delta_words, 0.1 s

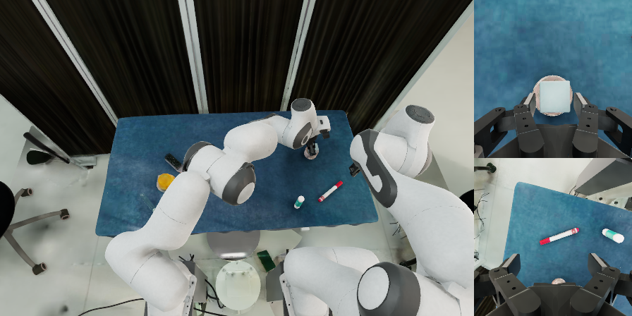R 453 879 420, -1 100 0, -95 -1 -32, 85. L 346 1092 635, 34 94 1, 6 -1 -100, 49. Camera 1160, 1 88 47, 100 -1 0

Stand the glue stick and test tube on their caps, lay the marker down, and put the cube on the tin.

R right 0 tipaway 0 close 1 L left 2 up 6 tipaway 0 open 15
